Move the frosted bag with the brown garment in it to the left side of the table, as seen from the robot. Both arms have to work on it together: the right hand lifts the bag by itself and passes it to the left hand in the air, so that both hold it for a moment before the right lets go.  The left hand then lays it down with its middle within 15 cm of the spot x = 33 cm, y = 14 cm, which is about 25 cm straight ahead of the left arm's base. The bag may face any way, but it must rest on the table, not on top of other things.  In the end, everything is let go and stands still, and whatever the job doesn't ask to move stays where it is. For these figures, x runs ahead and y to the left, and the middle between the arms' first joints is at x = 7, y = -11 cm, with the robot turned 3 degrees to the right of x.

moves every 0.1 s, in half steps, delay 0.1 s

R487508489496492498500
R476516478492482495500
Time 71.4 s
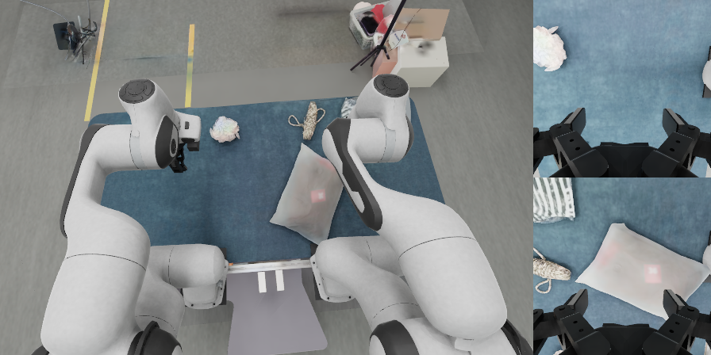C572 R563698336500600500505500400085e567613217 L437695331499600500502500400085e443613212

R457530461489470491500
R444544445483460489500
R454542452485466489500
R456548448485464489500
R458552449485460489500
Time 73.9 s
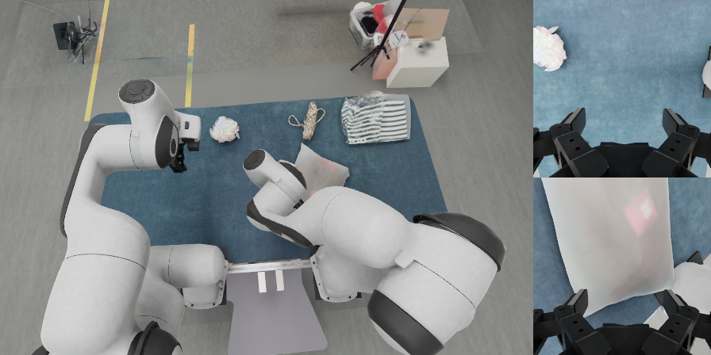C572 R524742299538590481577457453085e561605246 L437695331499600500502500400085e443613212

R477540488492482495500
R483532493492486495500
R485530493494488496500
R486526495494488496500
R486526495496488496500
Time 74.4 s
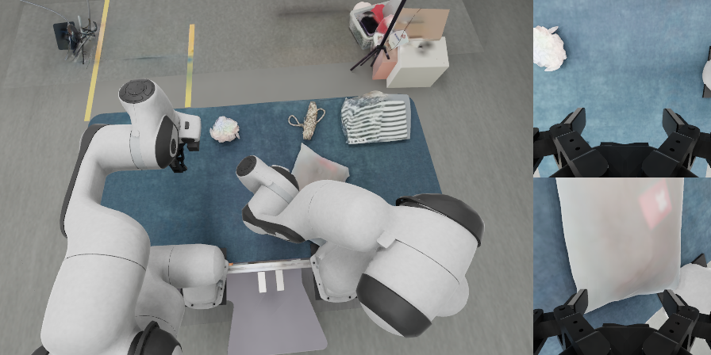C572 R521746297541589480579454460085e557605252 L437695331499600500502500400085e443613212

R486526495496490496500
R488522497496492496500
R488522497496492496500
R488522497498494496500
R490520497498494498500
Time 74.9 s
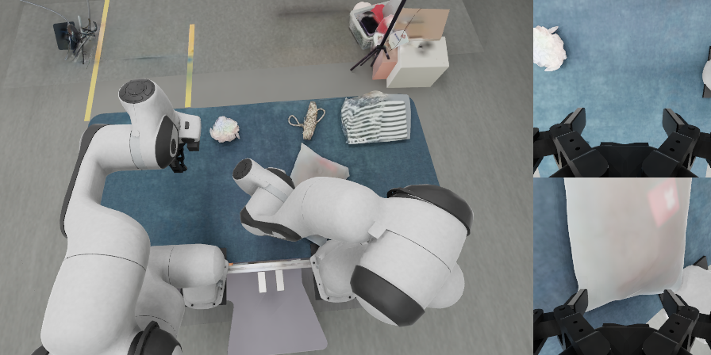C572 R520748296543588480581453464085e555605255 L437695331499600500502500400085e443613212

R492518497
R494514500
R496512500
R496510502
R496510502
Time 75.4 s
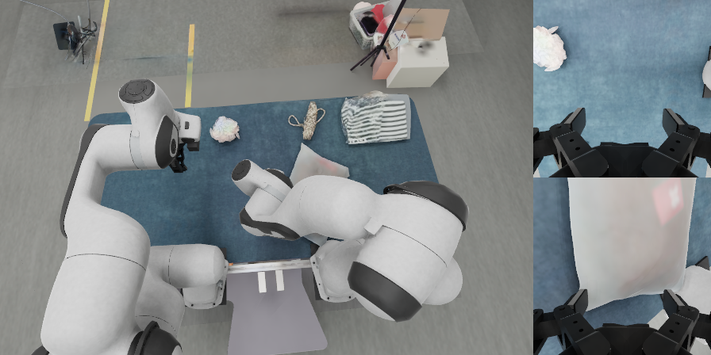C572 R519749296543588481581453465085e554605257 L437695331499600500502500400085e443613212

R496510500
R496508498
R496506498
hold
hold
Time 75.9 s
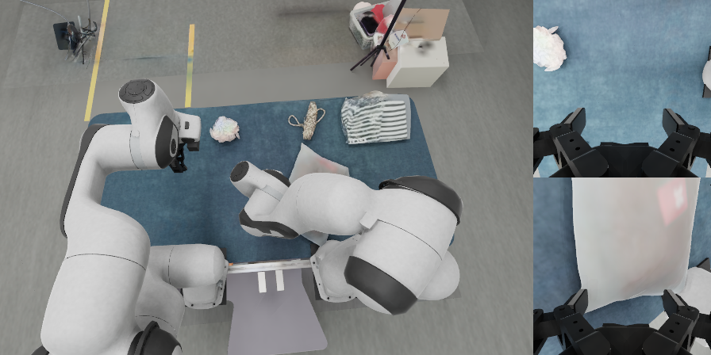C572 R519751296544588481581452467085e553605259 L437695331499600500502500400085e443613212

hold
R502496502
R502496502
R502496500
R504496500
R504496500
R504496500
R504496500
R504498500
R504498500
R504498500
R504498500
R504498500
R504498500
R502526506 L500498498498496498500
R499556510 L500494496494490494500
R497564510 L500494496494490494500
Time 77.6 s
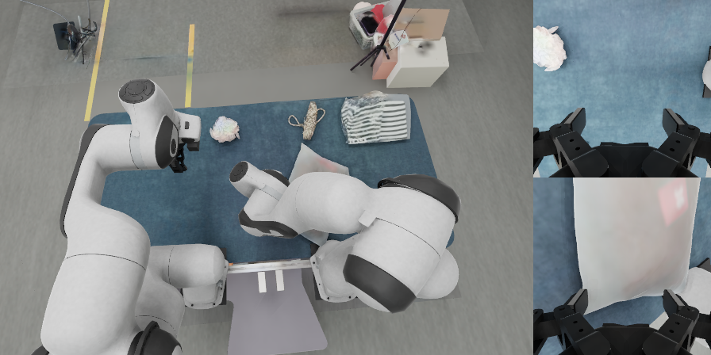C572 R519752297545588483581452466085e552606261 L437695331499600500502500400085e442613212

R496578504 L502490494489482487500
R494584498492504499500 L505488492485474483500
R494578498492506499500 L507486492482468479500
R492568497492506499500 L506486494478466476500
R490552499492504499500 L506486496478466476500
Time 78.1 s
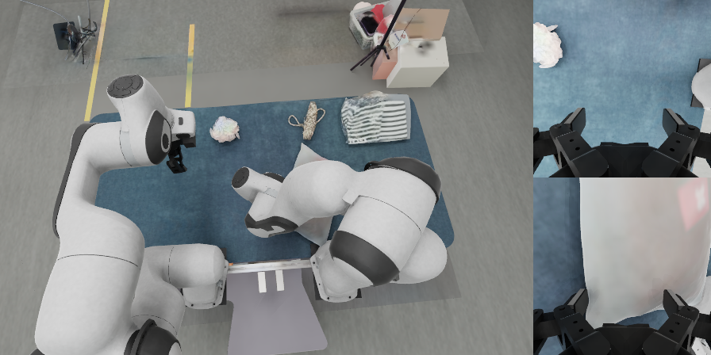C572 R519762297545588484581453466085e548608269 L437693329507600495515494401085e442612213

R490540499492504499500 L508486499478466476500
R490530501494504502500 L508486499478466476500
R490524503496504502500 L508486499478466476500
R492522505496504502460 L508484499476466474500
R492522503496504502460 L508484499476466474500
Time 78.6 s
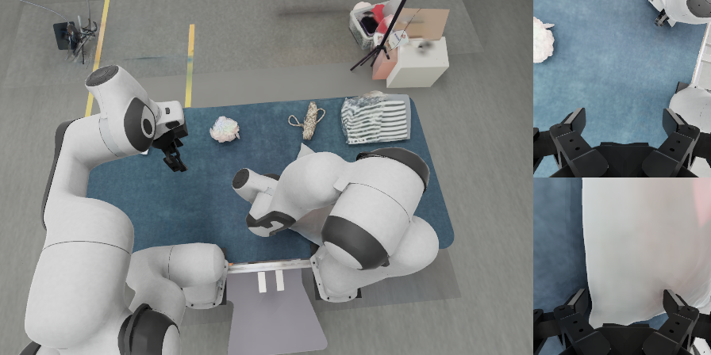C572 R519764297545588483581452466083e546609274 L437690327521597486532480407085e442610218

R492520503496502502460 L510484499478466474500
R496520502494502500460 L510484499478466476500
R500520498494502500460 L512484499478466476500
R500518498494502500460 L512482499478466476500
R500518498494502500460 L512482499478466476500
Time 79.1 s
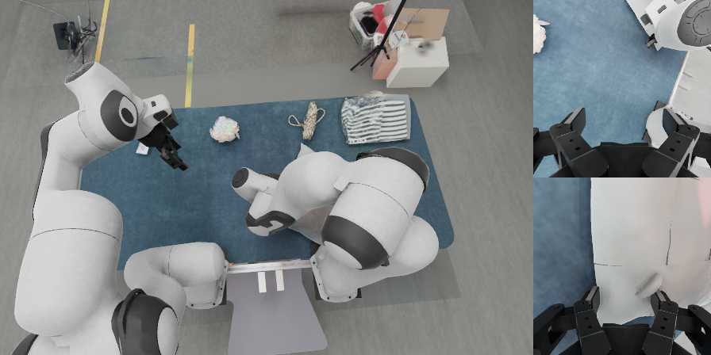C572 R518764298544588484581453465056e546609274 L438687325537591482545465418085e441609222

R500516498494502500490 L512480499478466476500
R491496509496502504490 L514480499478466474500
R482476521497502508490 L516480499478466474500
R473452532497508514490 L516482501480470476500
R467426542497514518490 L516484501480472478500
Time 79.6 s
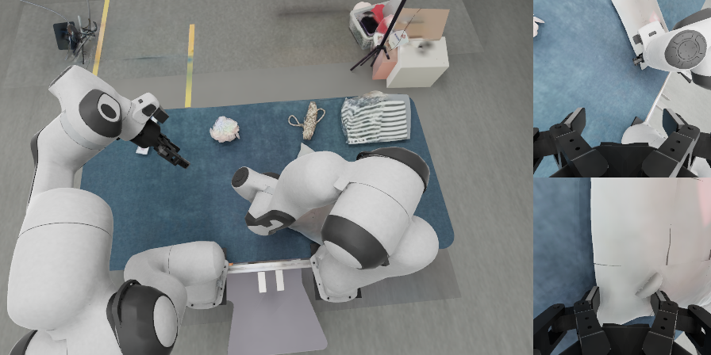C572 R517763299543589483581454464056e547609272 L440684324552583481554450432085e441608224

R466410546498514520490 L516486501481476481500
R470398548498520522490 L518486503483476481500
R474394544496524524490 L520484504483476481500
R477396538494526524490 L520484502483476481500
R479398538492530519490 L522486500483476481500
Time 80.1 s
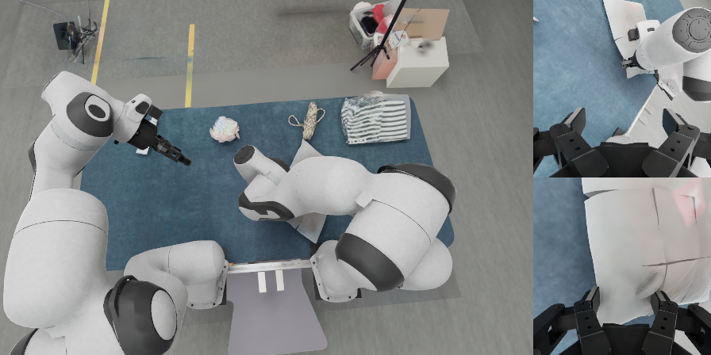C572 R512749308530593478580463452056e552606264 L443681323562577482558440444085e441608224

R477398536489532517490 L522488500483476481500
R475404532487530515490 L524490500483476481500
R473404532485530517490 L528492498483476481500
R473402534485530517490 L532490497483476481500
R473404532485530517490 L533490495485476481500
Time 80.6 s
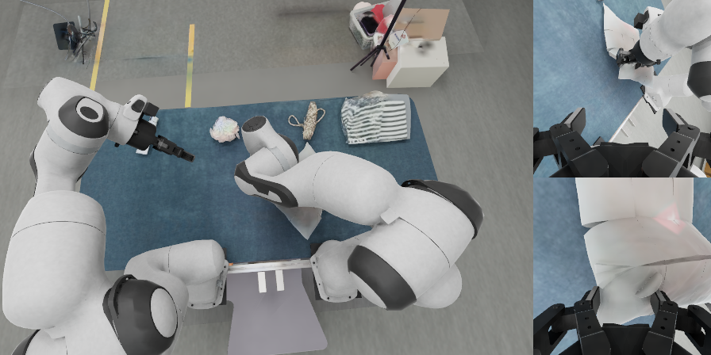C572 R509734316518593469570466438056e557605258 L446679323570570485559432457085e442608224

R473400532487530517490 L535490493485476481500
R471398532486532519490 L539488491485476481500
R472400530488532519490 L541486489485476481500
R471398532488534519490 L547484488487474483500
R471396532489536517490 L551484488487474483500
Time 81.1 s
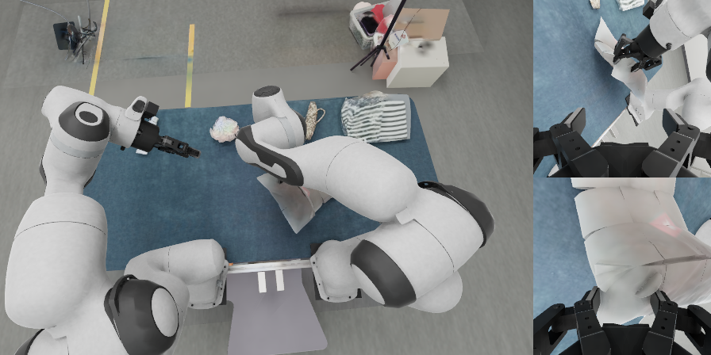C572 R507719325505592462560467427056e559605258 L452677324578562489557423471085e442608223

R472398530489536517490 L551484488487474483500
R470396530490536519490 L555486488487474483500
R469394532490536519490 L561488491487474485500
R470396530490534519490 L561492493489474487500
R469392532492534519490 L567492495489474487500
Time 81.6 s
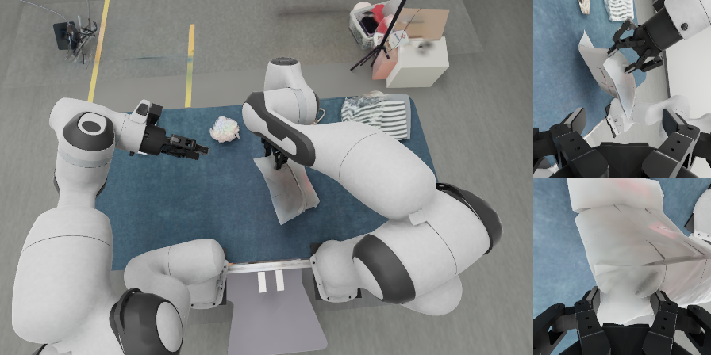C572 R505704333490591459545467417056e561604258 L460674323585553494551416484085e444610218

R469392532492534521490 L569492495489472487500
R470398528492532521490 L567494495489474487500
R475418516495524518490 L548498496493478491500
R475426512495520516490 L544498495495480492500
R475434508495516514490 L540498497494482494500
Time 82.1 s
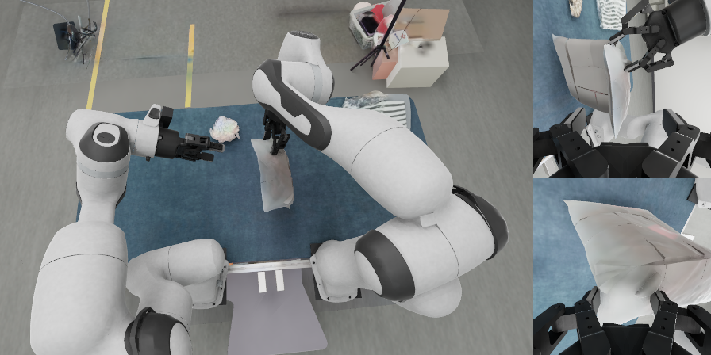C572 R503692340477589461532469411056e562604257 L470672323588547500547412494085e447613212

R475436506495516516490 L540498499494484494500
R476438504495514516490 L538500499494484494500
R478446500495512514490 L530500498496486496500
R480450498495510514490 L526500498496488496500
R480452496495508512490 L524500498496488496500
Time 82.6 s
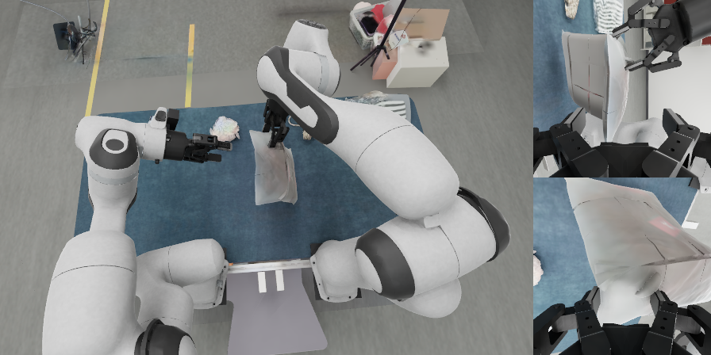C572 R502686343471588462526469409056e562604257 L475671323589545504545411499085e449615208

R480452496495508514490 L526500500496488496500
R480450496497508514490 L526500500496490496500
R480452496497508514490 L526502500498490496500
R480454496497508512490 L524500498498490496500
R483458493495506512490 L520502498498492498500
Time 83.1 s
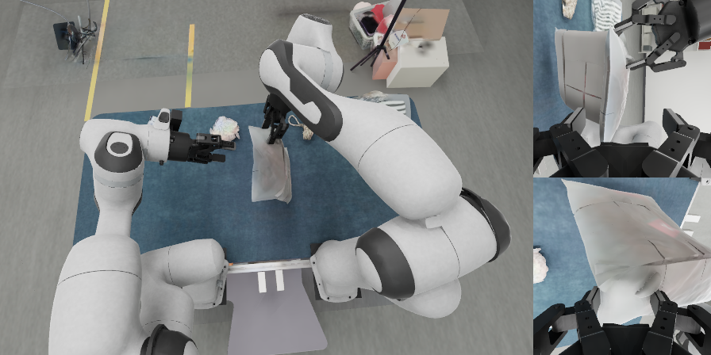C572 R501684344468587463523470408056e562604257 L478671323590543506543410501085e449616207

R483462491495504512490 L516502497498492498500
R483464489495504512490 L514502499498494498500
R483466489497504512490 L512502499498494498500
R483468489497502510490 L512502499498494498500
R483468489497502510490 L512502499498494498500
